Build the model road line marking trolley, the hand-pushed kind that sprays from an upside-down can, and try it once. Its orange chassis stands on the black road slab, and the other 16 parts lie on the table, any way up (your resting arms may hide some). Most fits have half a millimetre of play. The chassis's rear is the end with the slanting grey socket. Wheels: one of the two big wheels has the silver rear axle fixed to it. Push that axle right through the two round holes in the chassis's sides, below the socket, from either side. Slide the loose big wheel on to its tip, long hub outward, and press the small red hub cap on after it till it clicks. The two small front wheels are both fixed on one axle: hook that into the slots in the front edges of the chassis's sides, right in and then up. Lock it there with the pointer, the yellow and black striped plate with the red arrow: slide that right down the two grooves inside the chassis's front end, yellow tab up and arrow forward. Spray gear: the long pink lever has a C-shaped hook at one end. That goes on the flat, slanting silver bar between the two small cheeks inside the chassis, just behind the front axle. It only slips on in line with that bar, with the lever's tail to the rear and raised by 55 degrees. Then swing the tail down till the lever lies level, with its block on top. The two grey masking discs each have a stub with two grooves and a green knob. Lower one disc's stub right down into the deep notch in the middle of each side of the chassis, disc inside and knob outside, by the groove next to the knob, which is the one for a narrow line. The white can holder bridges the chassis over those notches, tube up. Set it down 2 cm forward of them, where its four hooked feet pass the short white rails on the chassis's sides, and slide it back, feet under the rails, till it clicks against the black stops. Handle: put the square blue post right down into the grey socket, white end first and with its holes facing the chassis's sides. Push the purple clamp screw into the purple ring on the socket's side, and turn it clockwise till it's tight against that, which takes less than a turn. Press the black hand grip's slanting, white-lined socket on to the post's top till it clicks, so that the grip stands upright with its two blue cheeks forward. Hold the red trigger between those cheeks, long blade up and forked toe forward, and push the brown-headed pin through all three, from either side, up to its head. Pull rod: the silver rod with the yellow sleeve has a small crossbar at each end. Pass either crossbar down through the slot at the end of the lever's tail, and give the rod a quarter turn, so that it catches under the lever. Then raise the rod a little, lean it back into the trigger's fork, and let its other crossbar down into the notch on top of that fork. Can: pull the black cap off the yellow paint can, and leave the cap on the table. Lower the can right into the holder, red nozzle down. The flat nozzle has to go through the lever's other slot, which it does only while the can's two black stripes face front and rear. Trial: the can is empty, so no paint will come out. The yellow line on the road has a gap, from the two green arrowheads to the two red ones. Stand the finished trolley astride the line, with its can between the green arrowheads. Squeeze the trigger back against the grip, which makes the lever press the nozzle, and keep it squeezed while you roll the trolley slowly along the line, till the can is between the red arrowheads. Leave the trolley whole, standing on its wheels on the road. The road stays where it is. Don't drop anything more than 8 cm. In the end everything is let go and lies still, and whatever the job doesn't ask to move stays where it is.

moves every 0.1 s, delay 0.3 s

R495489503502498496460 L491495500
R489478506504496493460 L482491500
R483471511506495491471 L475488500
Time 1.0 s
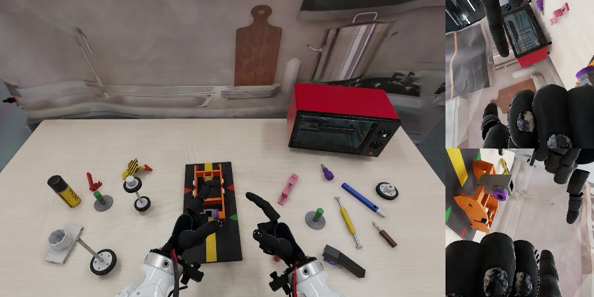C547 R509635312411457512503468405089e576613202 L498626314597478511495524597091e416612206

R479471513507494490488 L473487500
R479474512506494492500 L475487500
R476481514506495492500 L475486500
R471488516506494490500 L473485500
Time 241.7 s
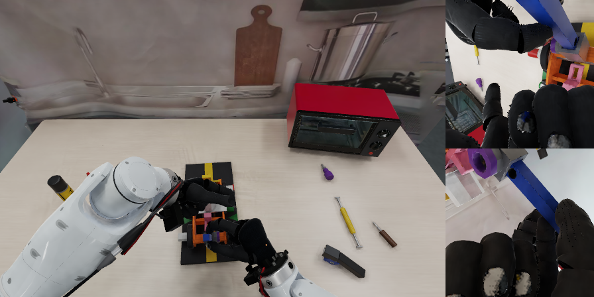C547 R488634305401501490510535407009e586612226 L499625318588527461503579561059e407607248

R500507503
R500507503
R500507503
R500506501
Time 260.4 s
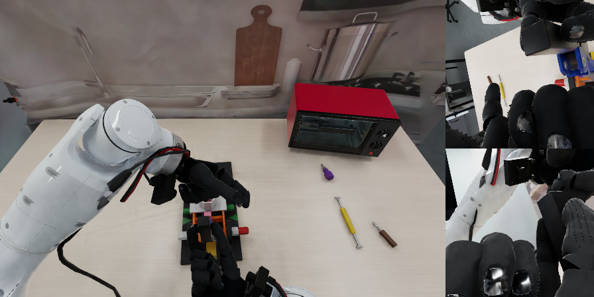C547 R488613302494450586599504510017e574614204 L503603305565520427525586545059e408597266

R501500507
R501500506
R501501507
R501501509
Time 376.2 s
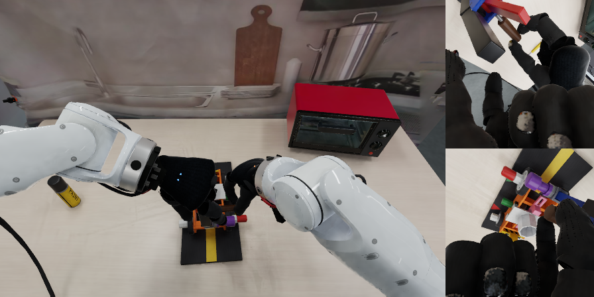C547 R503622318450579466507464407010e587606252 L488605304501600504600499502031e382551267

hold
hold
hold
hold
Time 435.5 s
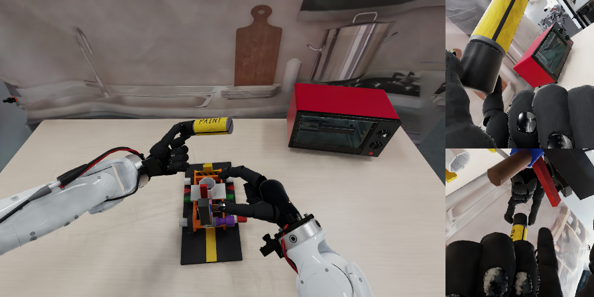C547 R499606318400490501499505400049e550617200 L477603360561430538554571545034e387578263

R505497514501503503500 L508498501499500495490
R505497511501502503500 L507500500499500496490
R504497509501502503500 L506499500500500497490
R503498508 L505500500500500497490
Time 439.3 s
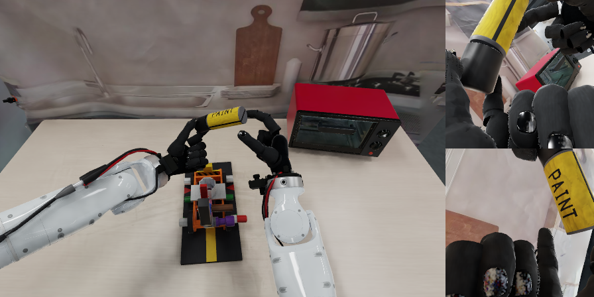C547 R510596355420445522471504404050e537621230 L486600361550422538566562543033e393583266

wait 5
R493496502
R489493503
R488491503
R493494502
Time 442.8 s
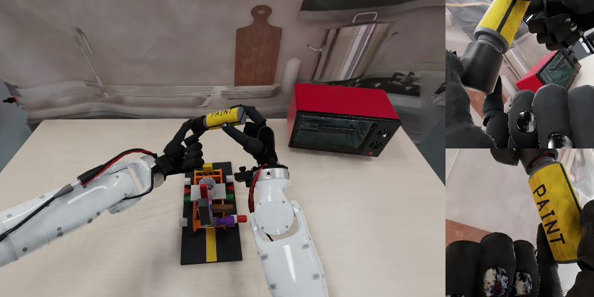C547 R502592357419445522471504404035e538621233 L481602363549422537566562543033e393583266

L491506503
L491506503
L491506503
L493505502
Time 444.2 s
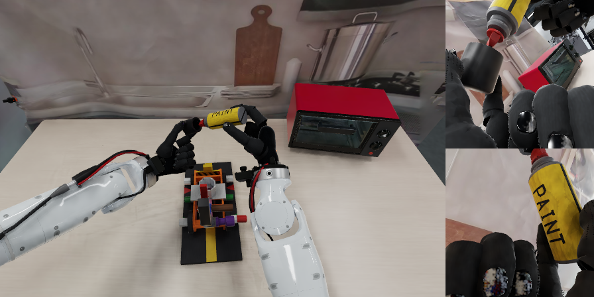C547 R502592357419445522471504404035e538621233 L477605364549422538566562543033e393583265

hold
L493506501502501504490
L486512501504501508490
L482515501507500513490
L483516500509500516490
L484516499509500517490
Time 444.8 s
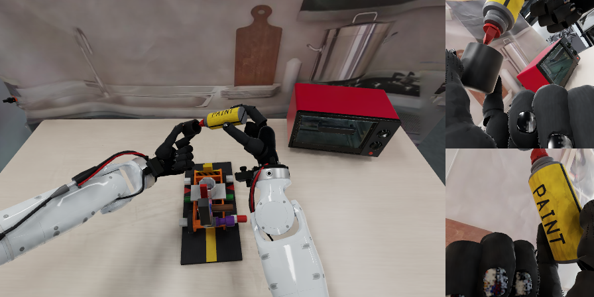C547 R502592357419445522471504404035e538621233 L476607364553423536564564543033e392583265

L484516499509500517490
L485516498509500516490
L485516498508500516490
L485517498508501517490
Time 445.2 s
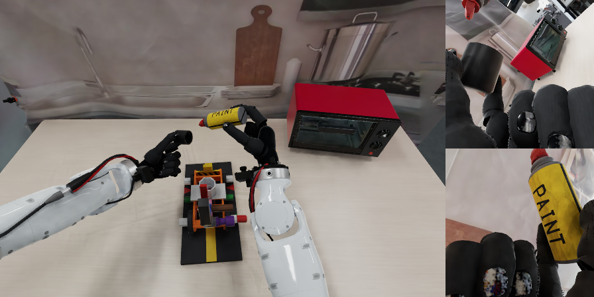C547 R502592357419445522471504404035e538621233 L469614363570434527548572551033e390580264

L485516499509501517490
L485516499509500517490
L485516498509500517490
L486515498509501516490
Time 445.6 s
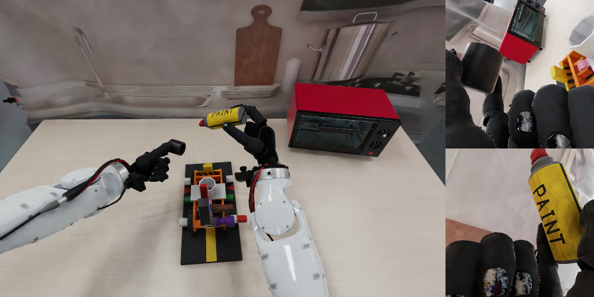C547 R502592357419445522471504404035e538621233 L464622362585450519531575559033e388578264

L487515498509501516490e497500495
L486515498509500516490e496500494
L485516498508500516490
L487516496508501516490
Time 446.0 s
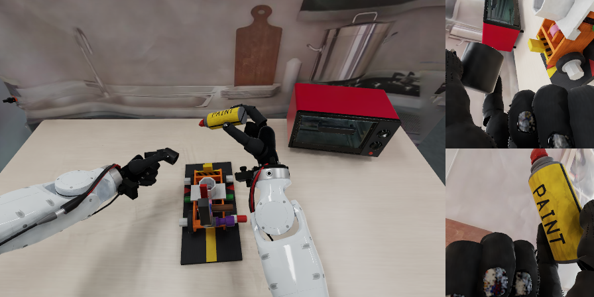C547 R502592357419445522471504404035e538621233 L458630361595471513513572569033e386576263

L487516497508501516490
L487515497509501516490
L488515497509501516490
L488516497508501516490
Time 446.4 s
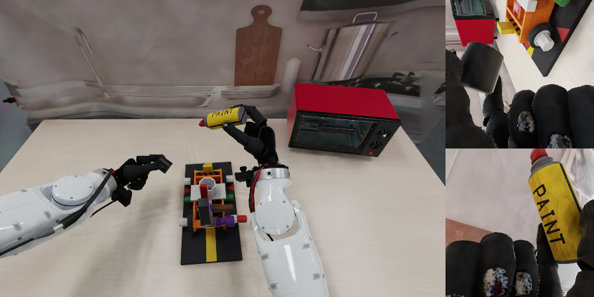C547 R502592357419445522471504404035e538621233 L452638360599494510496564577033e385575261

L488517497508501516490
L487516497508501516490
L487517497508501517490
L487517497509501517490
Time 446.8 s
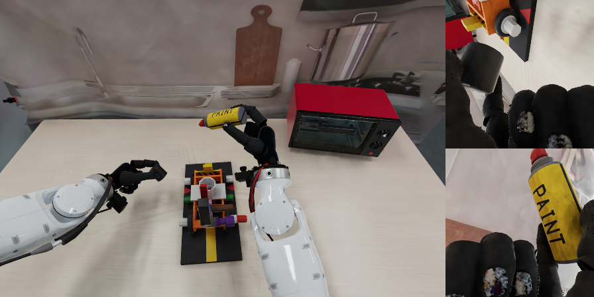C547 R502592357419445522471504404035e538621233 L446645358598517510483551584033e385575261

L489517497509501516490
L489519496508501516490
L489520495507501516490
L490518496507500515490
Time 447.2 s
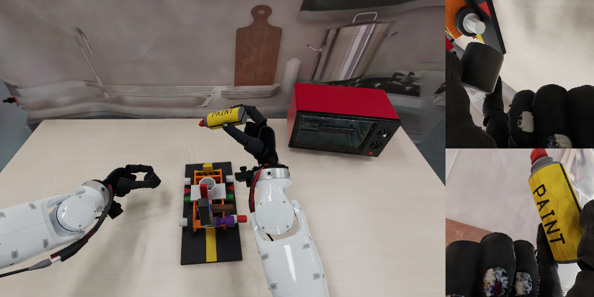C547 R502592357419445522471504404035e538621233 L440652357591540513473534590033e385575260

L492516497506501513490e503509497
L495513497505501510490e503509497
L496510500504499506490
L499508500502500504490
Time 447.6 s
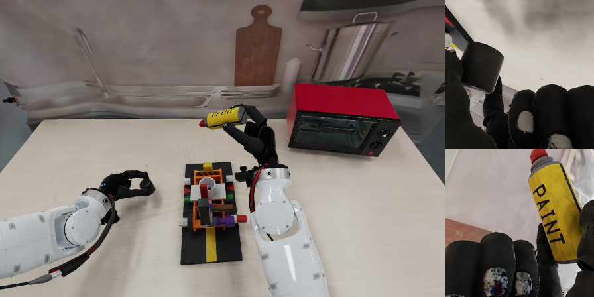C547 R502592357419445522471504404035e538621233 L436660356579558517468516593033e386577261

L499508499501501503490
L499507500502501503490
L500508500502500503490
L500508499501500503490
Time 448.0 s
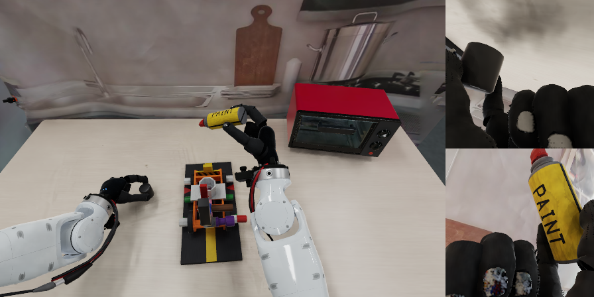C547 R502592357419445522471504404035e538621233 L434664356573565520467509594033e387580260

L500506499
L500503500
hold
hold
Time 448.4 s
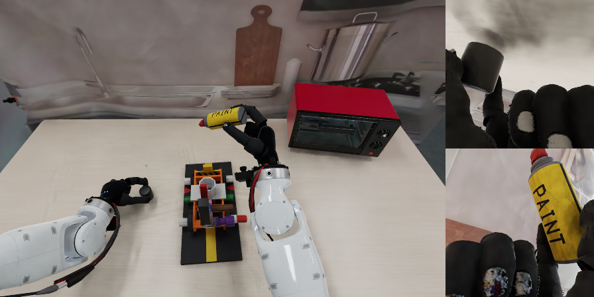C547 R502592357419445522471504404035e538621233 L433667355571567521466506594033e388581261

L502500500
L502500500
hold
hold
hold
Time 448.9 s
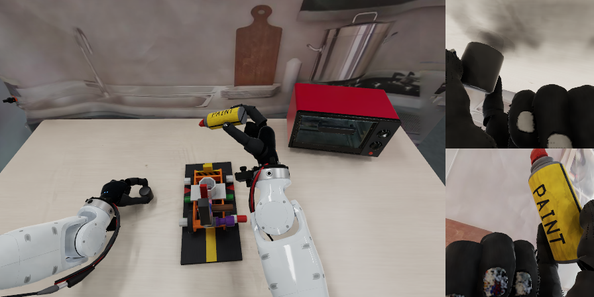C547 R502592357419445522471504404035e538621233 L433668355571567521466506594033e389582261

L501503500
L501506500501501500490
L500504500
L499505500
L500506500
L501505500
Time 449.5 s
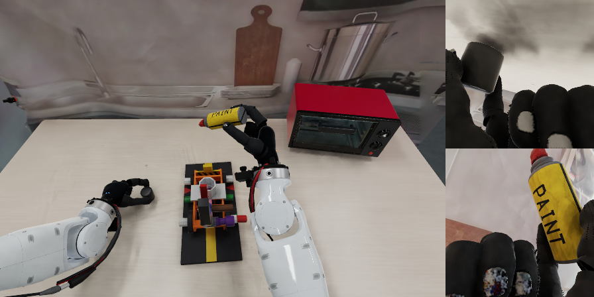C547 R502592357419445522471504404035e538621233 L434669355571567521467505594033e389583261

hold
hold
hold
hold
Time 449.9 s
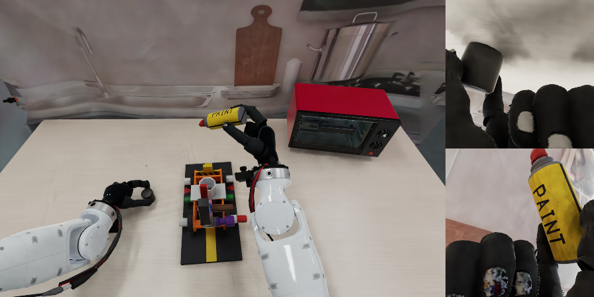C547 R502592357419445522471504404035e538621233 L434671355571567521468505594033e390584262

L500499500500500500520
L500499500500500500520
L500500500500500500517
hold
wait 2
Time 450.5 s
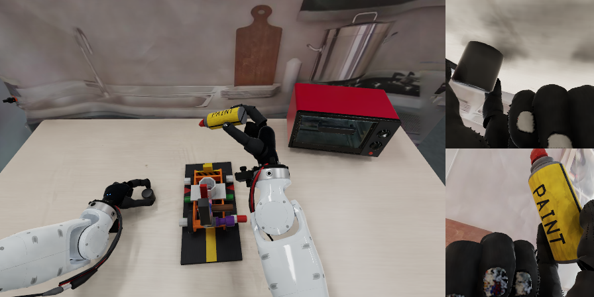C547 R502592357419445522471504404035e538621233 L434671355571567521468505594046e390584262

hold
R496506498499498493490 L496497499
R492513496498495485490 L493494498
R491515495497495482490 L491492498
R491515496497495483490 L493491498
R491514495498495483490 L496487499498498497500
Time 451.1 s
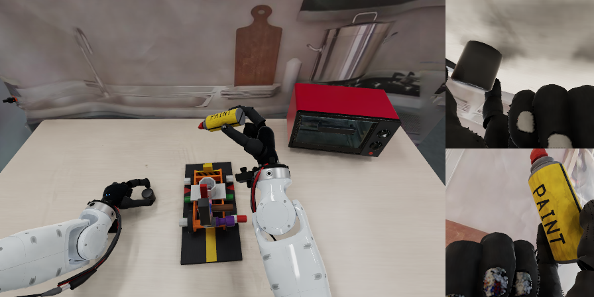C547 R501593357415451521474505404035e540621233 L433670355571567521467505594047e390583261

R491514496498495483490 L499482499496497495500
R491513496498495483490 L511478504493494492511
R490513496498495483490 L521477507491491489511
R490513496498495483490 L529475508490491487505
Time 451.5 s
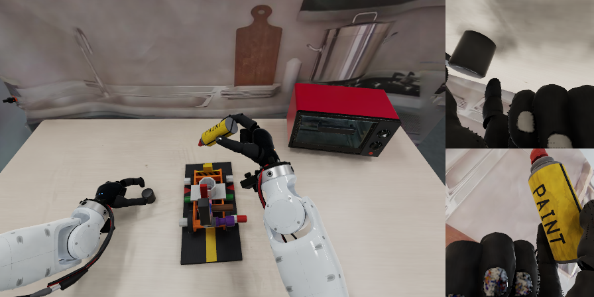C547 R497601355403479515484506402035e548622233 L430665354573566521465509593047e386580259

R490512496498495483490 L527476508490491488500
R491512496498496483490 L527475508491492488500
R491512496498495483490 L528476508490492488500
R490513496497495483490 L528477508490491488500
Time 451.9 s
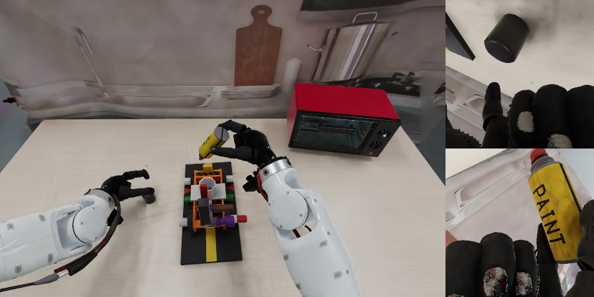C547 R493607353400501508492506401035e554622235 L437659356579558522456527586057e385577259

R491513497498495483490 L530476509491491487500
R490513496498495483490 L529477508490492487500
R491514497498495483490 L528476508490492488500
R493515498499496486490 L528476509491491488500e509509506
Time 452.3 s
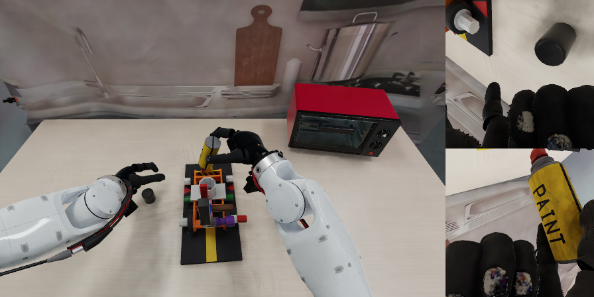C547 R489615351404530500501502400035e559620240 L448650359585546526451551571057e386576262

R496519499499497489490 L528476509491491488500e511511507
R498514499499498494490 L528478507490491487500
R499504500 L527477507490491488500
L527478507490491488500
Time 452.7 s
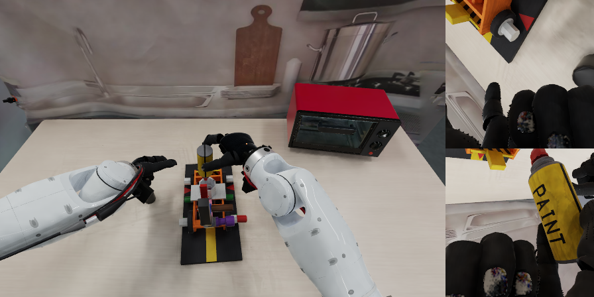C547 R486621350412547494506499400035e561619244 L457642362588536531452567557057e389578264

L526478508490491488500
L515487506495495493500
L512488505496496494500
L514489504493494493500e507495511
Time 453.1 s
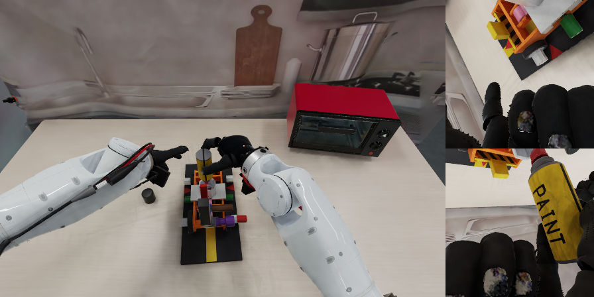C547 R486623350414550493507498400035e562619245 L468634364589526538459583538057e394582268

L517486505494495492500e508492514
L508491505498497497500
L506494503498497497500
L509494502496497496500
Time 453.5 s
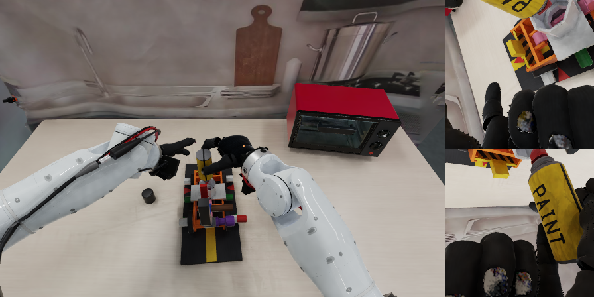C547 R486623350414550493507498400035e562619245 L475628366588520543467591526057e398582272

L509493503497498496500e503491509
L507493503498498497500e501488509
L503495503498498499500
L504496503498498498500
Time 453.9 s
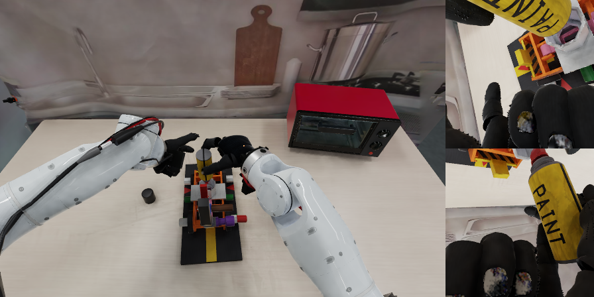C547 R486623350414550493507498400035e562619245 L478627366587518546470593521057e400581274

L507495502498498497500
L505494502498498498500
L503495502e500492505
L501497502e498492504
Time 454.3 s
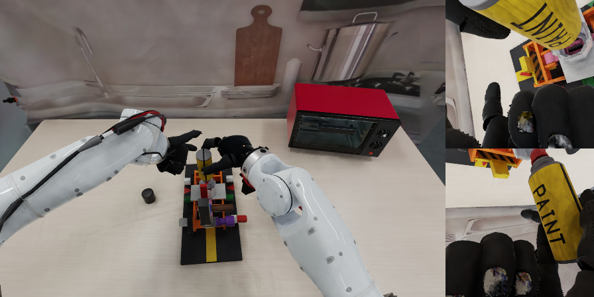C547 R486623350414550493507498400035e562619245 L480625367586517548472595517057e401579277

hold
hold
hold
hold
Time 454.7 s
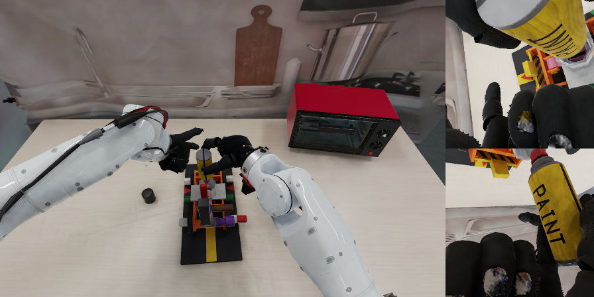C547 R486623350414550493507498400035e562619245 L481624368586516549473595516057e402577278

R501500500500501500490
R502500500500502501490
R501508499
R500516500
R500520499
R499518499
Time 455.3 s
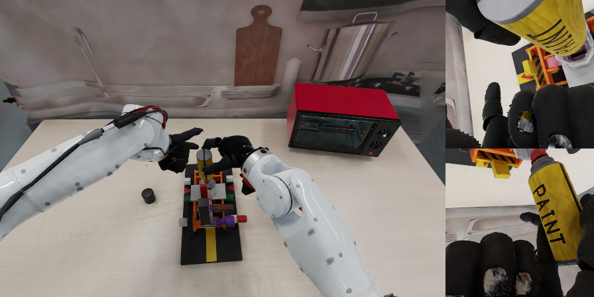C547 R486623350414550494506498400035e562619245 L481624368586516549473595516057e401577278

R499513499
R499510499
R499509499
R499509499
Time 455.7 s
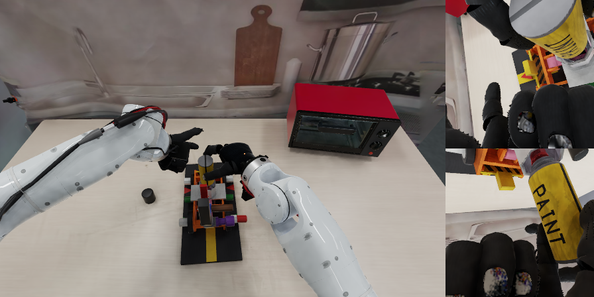C547 R487630350413550494506498400035e562619243 L481624368586516549473595516057e401577278

R499508499
R499506499
R499507499
R500508499
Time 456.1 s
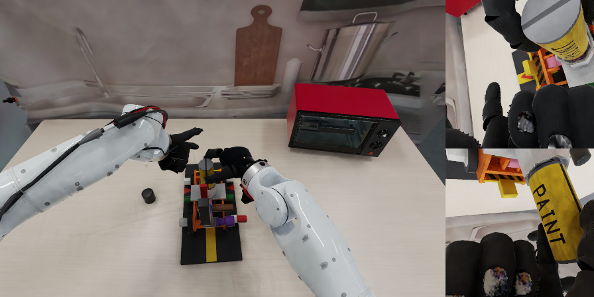C547 R487633350413550494506498400035e562619243 L481624368586516549473595516057e401577278

R500507499
R500504500
hold
hold
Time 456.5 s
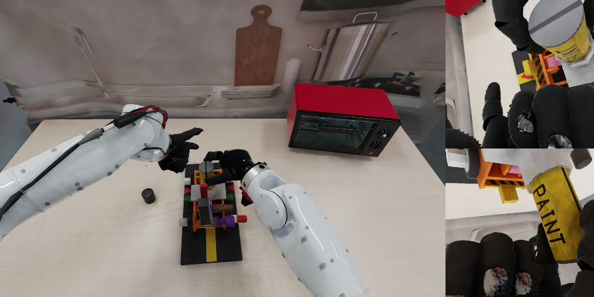C547 R487636350413550494506498400034e561619243 L481624368586516549473595516057e401577278

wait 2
R500504500
R500507500
R500509499500501499490
R500508499
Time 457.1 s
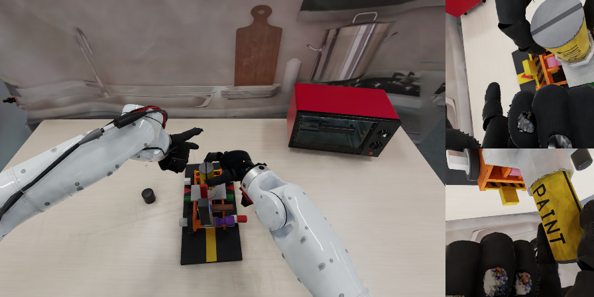C547 R487637350413549494506498400034e561619242 L481624368586516549473595516057e401577278

R500507499
R500507500
R500508500500501500490
R500506500
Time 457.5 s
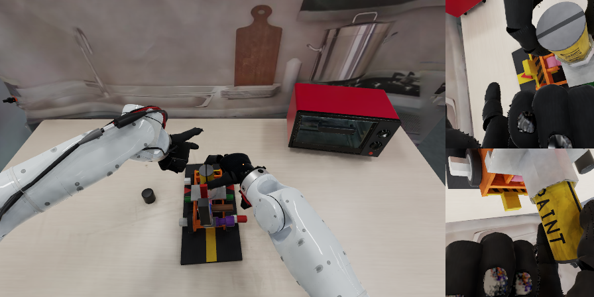C547 R487639350414550495505499400034e561620242 L481624368586516549473595516057e401577278

R500504499
hold
hold
hold
